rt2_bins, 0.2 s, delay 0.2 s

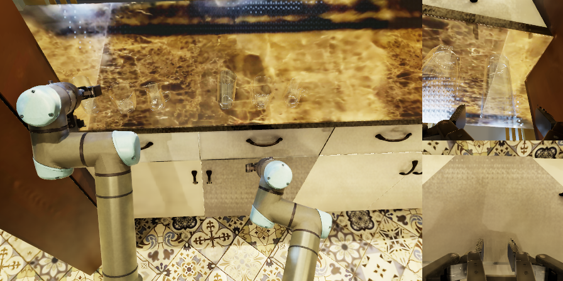R 510 -205 -228, 54 0 -84, 0 100 0, 35. L 580 361 141, 71 13 -69, -17 99 0, 87. Camera -41 -1 860, 52 -2 -85, -4 -100 -1

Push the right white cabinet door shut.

0 125 128 133 128 129 128 0 124 127 133 128 128 128 0
